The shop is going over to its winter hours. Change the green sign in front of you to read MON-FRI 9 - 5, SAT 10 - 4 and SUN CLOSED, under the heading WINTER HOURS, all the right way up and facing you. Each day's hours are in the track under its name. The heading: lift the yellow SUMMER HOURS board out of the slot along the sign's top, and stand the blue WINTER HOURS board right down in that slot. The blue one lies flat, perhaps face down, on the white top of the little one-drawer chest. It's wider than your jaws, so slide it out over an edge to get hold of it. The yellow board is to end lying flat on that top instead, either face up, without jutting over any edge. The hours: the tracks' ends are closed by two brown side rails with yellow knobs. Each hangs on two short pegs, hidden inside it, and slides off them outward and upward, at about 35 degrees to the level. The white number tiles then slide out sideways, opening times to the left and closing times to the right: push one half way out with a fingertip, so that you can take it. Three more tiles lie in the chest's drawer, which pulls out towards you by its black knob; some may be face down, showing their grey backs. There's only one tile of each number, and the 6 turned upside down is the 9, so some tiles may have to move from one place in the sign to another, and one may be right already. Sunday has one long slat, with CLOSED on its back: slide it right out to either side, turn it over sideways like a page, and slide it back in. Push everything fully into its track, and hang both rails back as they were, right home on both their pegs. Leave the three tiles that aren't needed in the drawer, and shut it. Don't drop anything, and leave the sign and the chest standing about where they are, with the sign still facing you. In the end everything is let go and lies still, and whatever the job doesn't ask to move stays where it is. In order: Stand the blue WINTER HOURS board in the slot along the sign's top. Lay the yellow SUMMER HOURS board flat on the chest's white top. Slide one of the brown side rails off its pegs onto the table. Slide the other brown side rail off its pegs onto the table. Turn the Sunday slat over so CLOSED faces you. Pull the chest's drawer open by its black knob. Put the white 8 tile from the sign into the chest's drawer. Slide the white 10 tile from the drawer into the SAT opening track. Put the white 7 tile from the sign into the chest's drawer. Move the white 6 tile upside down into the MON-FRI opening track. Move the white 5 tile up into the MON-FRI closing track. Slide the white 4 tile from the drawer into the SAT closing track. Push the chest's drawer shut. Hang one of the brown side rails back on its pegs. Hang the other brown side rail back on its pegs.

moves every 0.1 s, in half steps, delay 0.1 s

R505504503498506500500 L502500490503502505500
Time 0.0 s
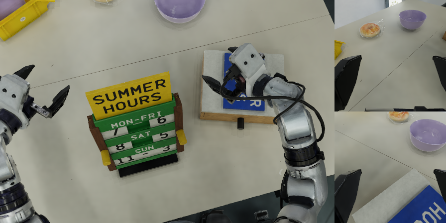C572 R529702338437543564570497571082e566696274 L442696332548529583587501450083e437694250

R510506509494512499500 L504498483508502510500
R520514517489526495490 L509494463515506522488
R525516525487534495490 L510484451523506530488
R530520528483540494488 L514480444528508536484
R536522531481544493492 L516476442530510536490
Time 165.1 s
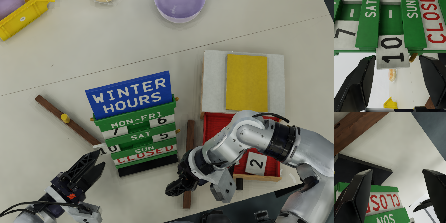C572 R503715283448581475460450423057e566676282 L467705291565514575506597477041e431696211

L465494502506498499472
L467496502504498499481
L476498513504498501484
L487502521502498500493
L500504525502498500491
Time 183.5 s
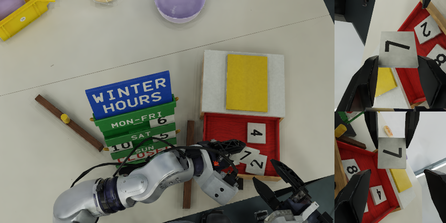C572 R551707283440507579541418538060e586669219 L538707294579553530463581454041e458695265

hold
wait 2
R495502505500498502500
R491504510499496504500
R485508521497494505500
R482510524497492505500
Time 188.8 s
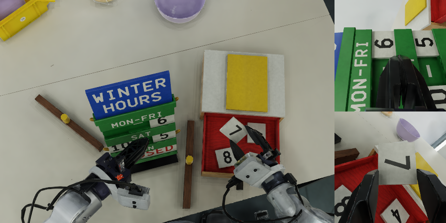C572 R540714304459523588569445547041e588681237 L489690298563517575504596474000e430696228

R491520510475516510490 L462482503508490492500
R495522505473518510490 L481490502503496495500
R494520509472522512490 L496496499
R489518510468524515490 L498504500
R491526504464526514490e487520546 L498504500
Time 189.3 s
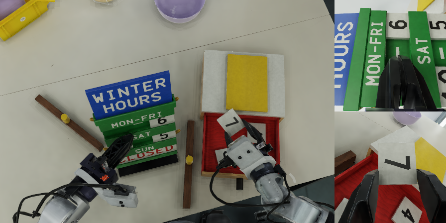C572 R538716307471537588582462543041e587687244 L485687299560512579508597479000e429695224

R494528499464526514490e487516544 L499504498
R495528495463526516490 L499504498
R500528492463528516490
R500524492463528516490
R499520487466526514490
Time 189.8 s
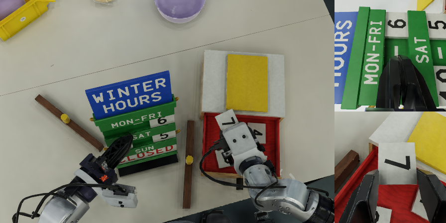C572 R535720306483555582593482531041e584691252 L484688298560512579509597478000e429695223

R501520486468526513490
R498514489477518509490
R499510494481516510490
R499508496481516510490
R499504498487512509490
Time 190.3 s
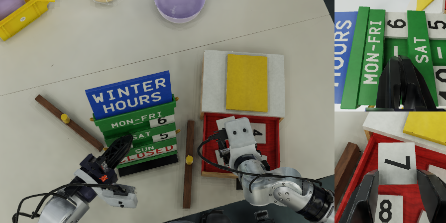C572 R535723304491569572598494519041e581693256 L484688298560512579509597478000e429695223

R498500500495506505490
R500496502
R497494503
R497494503
R497494505
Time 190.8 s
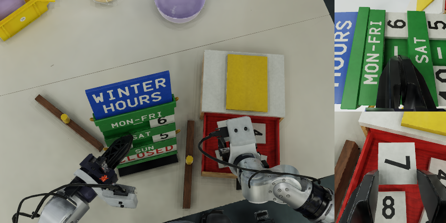C572 R535723303492571570599496516041e581694257 L484688298560512579509597478000e429695223

R497494503
R497496503
hold
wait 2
R498504501
R493510502
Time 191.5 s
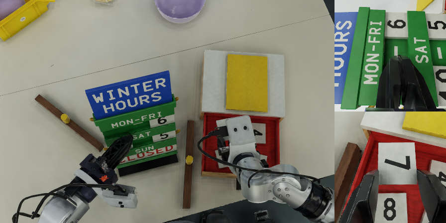C572 R534723304491571570599496516041e580694257 L484688298560512579509597478000e429695223

R493526502
R497536505
R499538504
R501534502
R504526501
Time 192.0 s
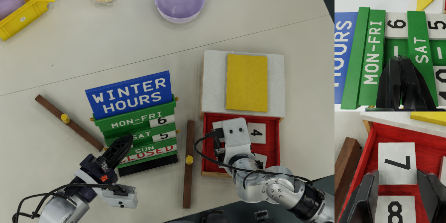C572 R533729304491571570599497516041e579697256 L484688298560512579509597478000e429695223

R504518501
R502508500500500498514
R500504500500500500509
R500502500500500500507
hold
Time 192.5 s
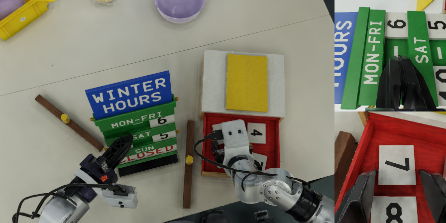C572 R533731304491571570599497516049e578699255 L484688298560512579509597478000e429695223

hold
hold
R500490498
R501480496
R501454494
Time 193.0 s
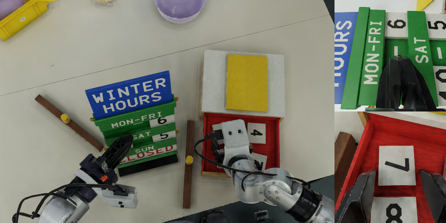C572 R533730304491571570599496516049e579697256 L484688298560512579509597478000e429695223

R502436492
R500436498507492496500
R501448504512484493500
R504460515521476489500
R507466522528470486500
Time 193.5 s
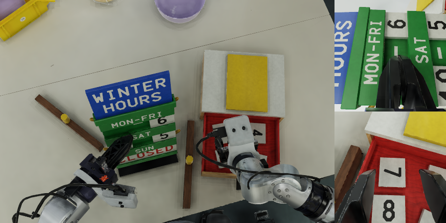C572 R534719304488567573597492523049e581692257 L484688298560512579509597478000e429695223

R509468529533468483500
R510464533535466482500
R507462531535466482500
R506462528537466482500
R500460525537468482504
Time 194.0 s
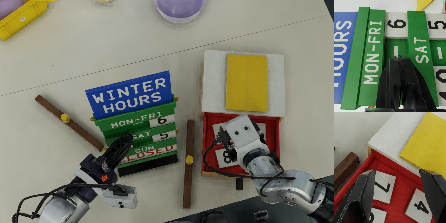C572 R537716309475553581587475543049e585687252 L484688298560512579509597478000e429695223

R497458522539468485500
R490456516539466485500
R487458509537466482500
R484458506537466482500
R482460500537468482500
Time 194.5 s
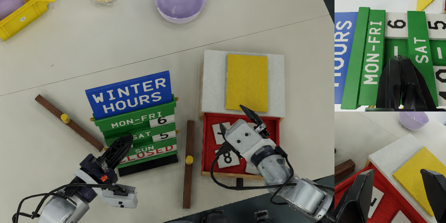C572 R536710312459537583570454555052e587684248 L484688298560512579509597478000e429695223

R477462494537466484500
R472462489537466482500
R470464487537466482500
R469466484535466482500
R471470483533466483505
